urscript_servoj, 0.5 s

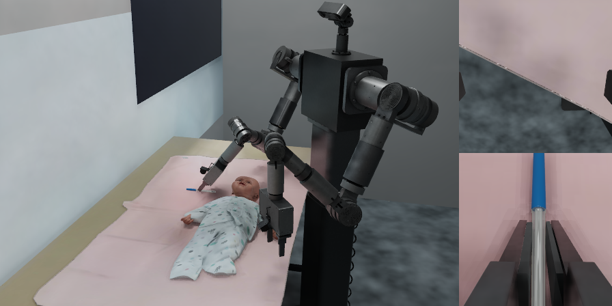R joints 120 -98 -116 -89 -26 99 51, 490 -216 20, 51 -33 -79, -54 -84 1, 7. L joints -116 -87 106 -110 -13 135 -21, 445 423 94, -3 1 -100, -2 -100 -1, 80. Camera 1019 1623 870, -31 -89 -34, -94 33 0
servoj([2.1018, -1.7042, -2.0201, -1.5551, -0.4481, 1.7280, 0.8924]) # right
rq_move(232) # right
servoj([-2.0172, -1.5205, 1.8532, -1.9167, -0.2253, 2.3514, -0.3637]) # left
rq_move(0) # left

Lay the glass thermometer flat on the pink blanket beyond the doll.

servoj([2.2916, -1.7511, -2.0109, -1.5594, -0.4254, 1.9035, 0.8264]) # right
rq_move(251) # right
